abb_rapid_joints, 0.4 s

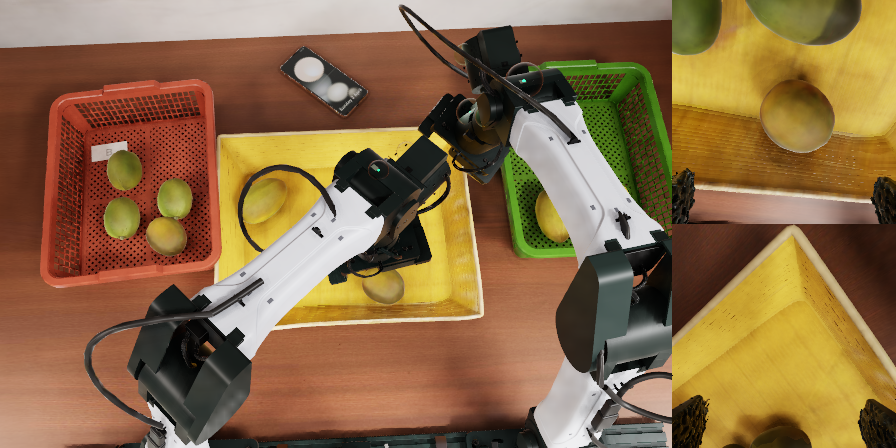R joints 9 112 96 -58 -8 50, 431 -154 144, 26 19 -95, -59 -75 -31, 76. L joints -46 114 100 -75 2 -57, 260 -30 141, -2 -5 -100, 18 -98 4, 84. Camera 41 24 898, 35 0 -94, -4 -100 -1
T_ROB_R: MoveAbsJ [9.2,111.7,96.0,-57.7,-7.9,50.1], vmax, fine, tool0;
T_ROB_R: g_MoveTo 75.8;
T_ROB_L: MoveAbsJ [-45.9,113.6,100.0,-75.4,2.4,-56.8], vmax, fine, tool0;
T_ROB_L: g_MoveTo 83.9;

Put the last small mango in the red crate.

T_ROB_R: MoveAbsJ [10.8,109.0,91.5,-54.4,-10.7,59.6], vmax, fine, tool0;
T_ROB_R: g_MoveTo 81.1;
T_ROB_L: MoveAbsJ [-48.8,117.1,103.3,-76.8,-0.2,-62.3], vmax, fine, tool0;
